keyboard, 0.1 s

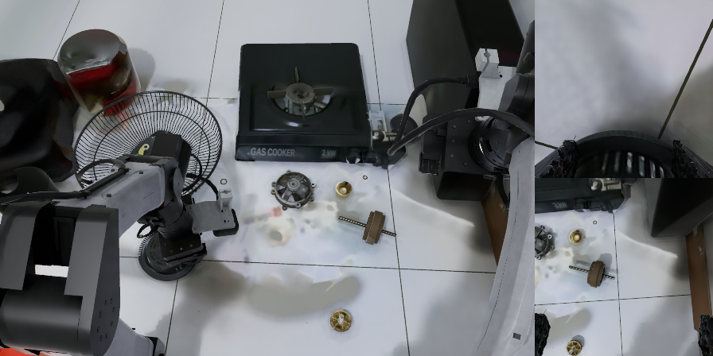R 249 471 348, 6 88 47, 99 1 -13, 94. L -136 758 363, 14 99 6, 26 2 -96, 59. Camera 779, 0 83 56, 100 0 0

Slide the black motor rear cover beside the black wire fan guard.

L> a3 s1 x1
